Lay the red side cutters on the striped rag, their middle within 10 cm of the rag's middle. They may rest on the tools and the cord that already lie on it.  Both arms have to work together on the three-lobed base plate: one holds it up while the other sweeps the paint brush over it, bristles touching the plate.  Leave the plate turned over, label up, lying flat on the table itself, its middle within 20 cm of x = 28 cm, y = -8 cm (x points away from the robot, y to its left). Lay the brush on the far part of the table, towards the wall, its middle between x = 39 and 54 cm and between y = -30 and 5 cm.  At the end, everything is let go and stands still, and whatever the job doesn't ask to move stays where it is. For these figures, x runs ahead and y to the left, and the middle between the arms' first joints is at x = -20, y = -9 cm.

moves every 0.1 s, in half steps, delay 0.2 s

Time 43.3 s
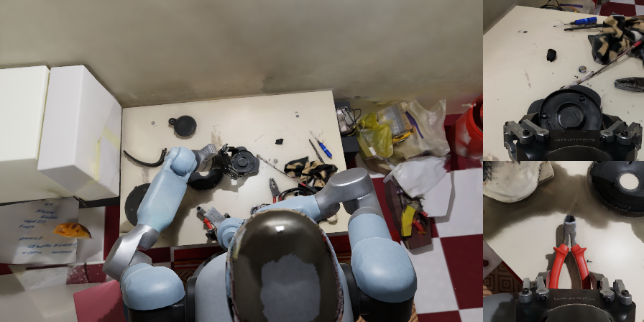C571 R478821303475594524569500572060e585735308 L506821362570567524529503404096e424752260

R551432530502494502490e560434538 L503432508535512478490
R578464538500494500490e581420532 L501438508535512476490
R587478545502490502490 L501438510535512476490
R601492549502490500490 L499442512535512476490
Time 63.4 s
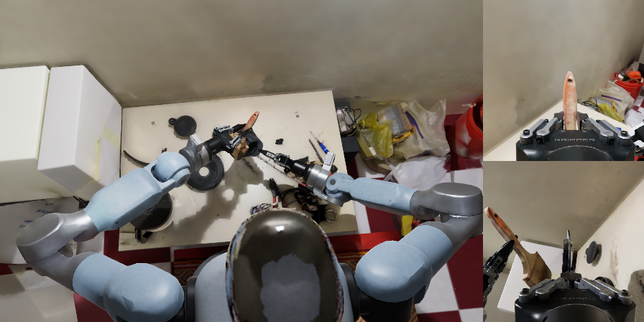C571 R516789360414514549525596516003e635715287 L510765372572537559565496424020e390712270

hold
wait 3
L507518509
L516532516
L516528514
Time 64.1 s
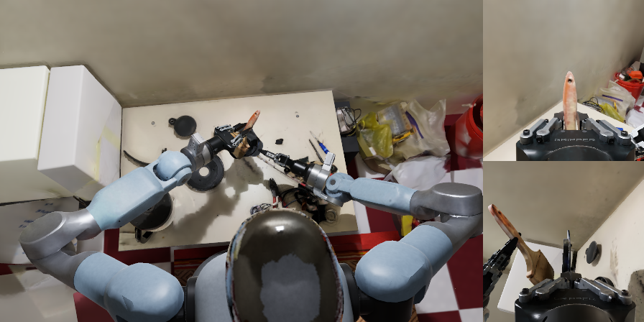C571 R516789360414514549525596516003e635715287 L511767373572536559565497424020e391713271

L511516511
L518502518
L529494526
L535486530
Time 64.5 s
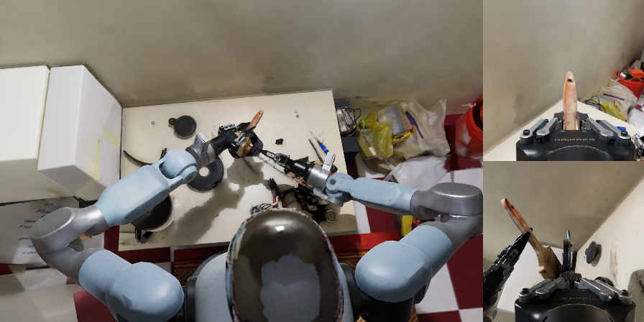C571 R516789360414514549525595516003e635715287 L515771376572537559565496424020e395716275

L532484534e527520523
L532484536e529522524
L532486534
L532490532
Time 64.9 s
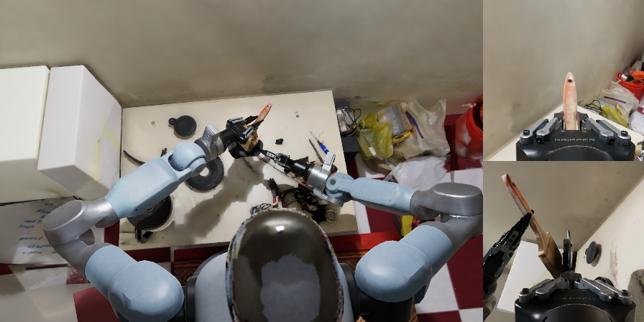C571 R516789360414514549525596516003e635715287 L522768382572537559565496424020e400719280

L532488534
L505482511
L477476489
L446494463
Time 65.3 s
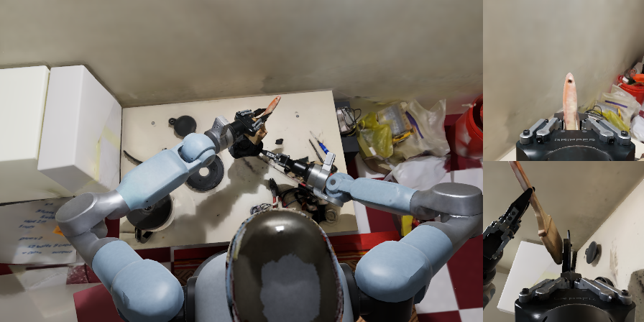C571 R516789360414514549525596516003e635715287 L527767386572537559564496424020e402721282

L433516441
L442538443e462500435
L461542455e478508449
L488524482
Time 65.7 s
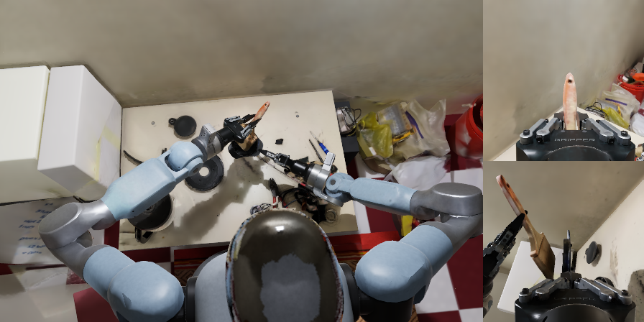C571 R516789360414514549525596516003e635715287 L515769377571537560565497424020e396719275

L500514502
L522496519
L529490526
L532484532
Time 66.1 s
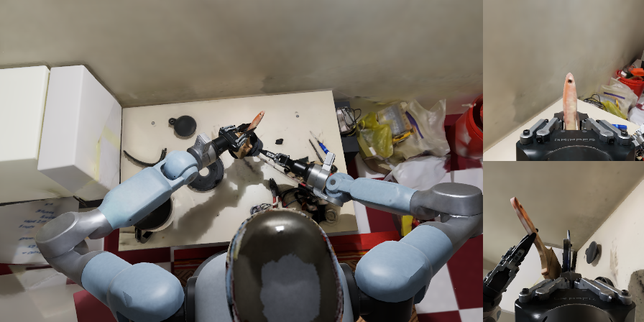C571 R516789360414514549525596516003e635715287 L515773376572537559565496424020e396721273

L532484536
L534484536
L532484534
L530486534
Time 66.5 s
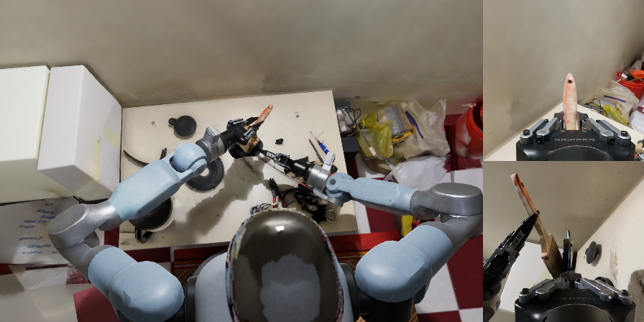C571 R516789360414514549525596516003e635715287 L523771382572537559565496424020e402724279

L530488536e531518524
L505482513e508510501
L479476487
L449500458
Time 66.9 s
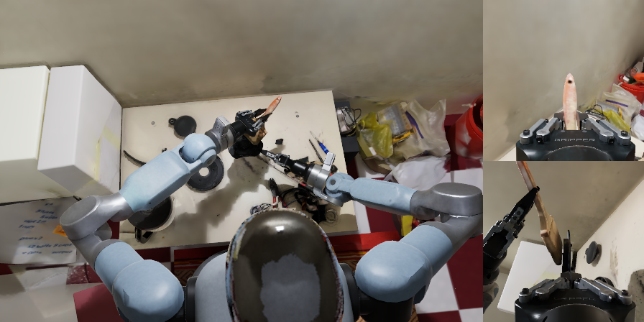C571 R516789360414514549525596516003e635715287 L527767386572537559565497424020e403724280

L433518439
L441538442
L461540457
L490526481e497510477
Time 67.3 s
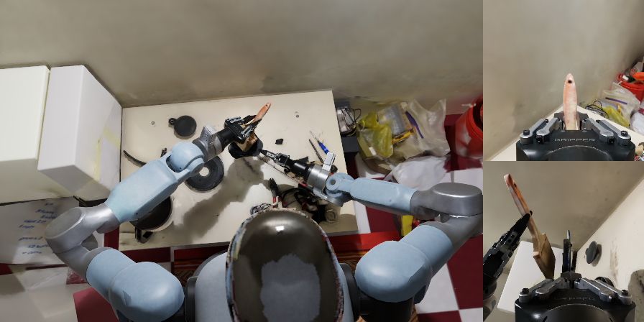C571 R516789360414514549525596516003e635715287 L515771377571536560565497424020e398723273

L502518498e507516493
L520498517
L527492525
L532484534
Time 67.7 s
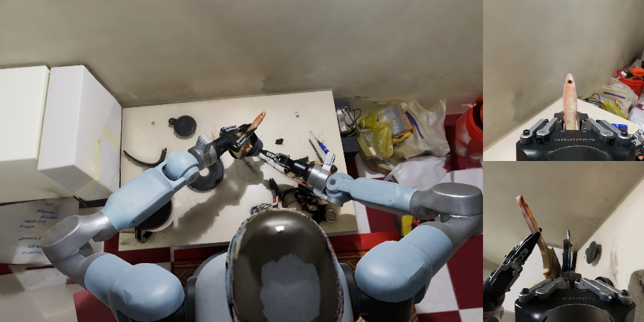C571 R516789360414514549525596516003e635715287 L517775376572537559565496424020e398725272

L532484536
L532484536
L534484534
L532486534
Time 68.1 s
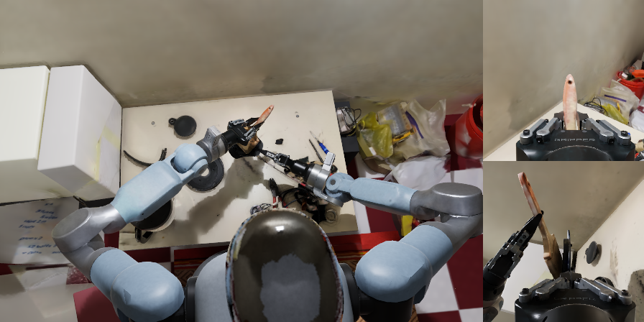C571 R516789360414514549525596516003e635715287 L523773382572537559565496424020e403727277

L532488534
L517492522e521514511
L505494511e508510499
L496500503
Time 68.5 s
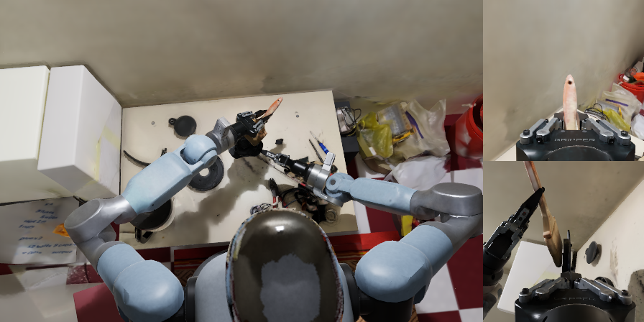C571 R516789360414514549525596516003e635715287 L529770387572537559565497424020e408729281

hold
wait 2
R502502498507498493498 L490476497
R502504496516496486498 L479452491
R509506495525492475498 L461438493500500502490
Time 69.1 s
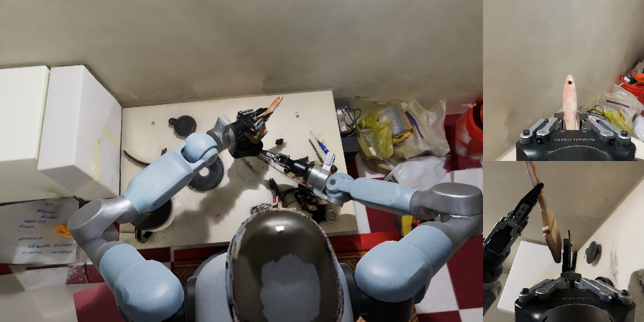C571 R516789360414515549528594520003e635714288 L527769387572537559565496424020e406728280

R511510493530490467498 L448440496500502504490
R511506495534490466498 L429492501495506511490
R507506493534488466498 L417540506490508519490e473474489
R509506493535488464498 L404570512487506525490e481478494
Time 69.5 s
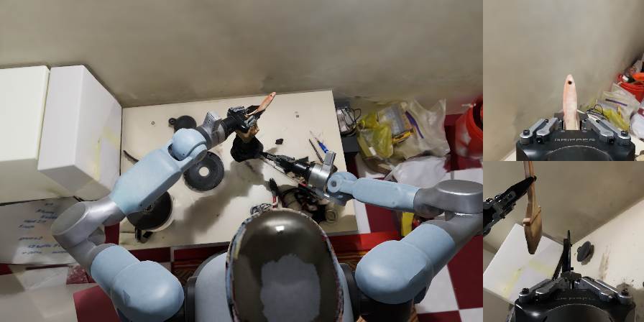C571 R517791358414523546543580541003e636711288 L518762385572541556563496422020e401723278

R511506493535490464498e513484492 L402570514487506523490
R509504491534488466498e511488489 L402572514487508523490
R507506491534488468498 L401576516487506525490
R507506495534490466498 L413578520487504523490
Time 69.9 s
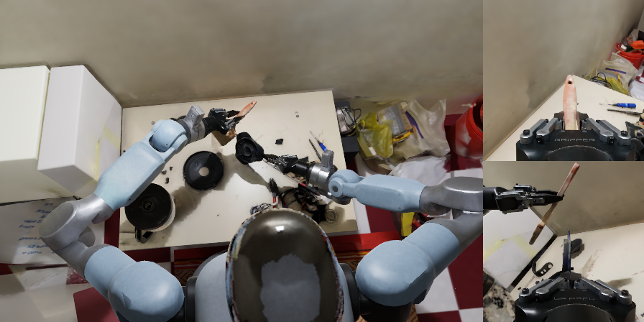C571 R519793356417533545556553563003e638706289 L500777386567558546557499418020e398718279

R507506493534490466498 L423578521489504521490
R503506492534488466498 L450582528490502519490
R503510494534488466498 L470584535490500517490
R498510498534488466498 L499588540490498515490
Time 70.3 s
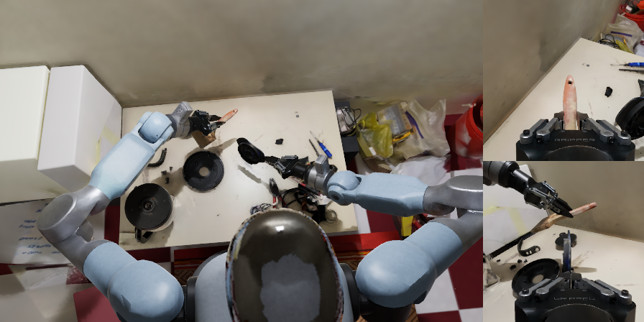C571 R520795355424543549559513580003e639704289 L485796390558572538555500416020e402717285

R494514497534488466498e496508502 L510594548490496513490
R492514499534488466498e492514503 L526590550493496511490
R492516501532488466498 L524586551495494509490
R488518503532488466498 L517570542497494508490e578528538
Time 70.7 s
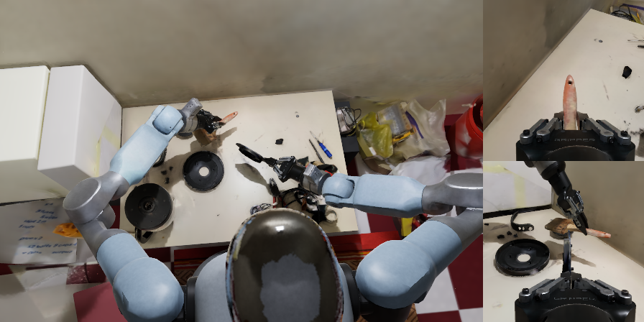C571 R519798355431548554550477584003e637705292 L489815399551579534556499417020e415721295

R485518506534488466498 L510556531497494508490
R483520508534488466498 L504546517498496504490
R483522510534488466498 L501542508
R480524514535488464498e465534520 L494540501
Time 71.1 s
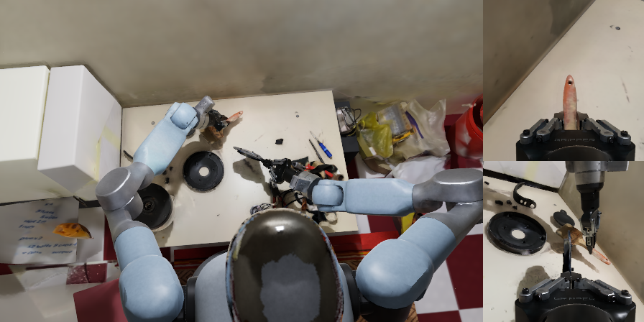C571 R516802356438550560534449579003e633708296 L493824404547581534558500419020e427725301

R480526514535488464498e463536520 L494538499
R478528513534488466498 L498522500
R480532514534488466498 L498510500
R480530516534488466498 L500500500500500500521
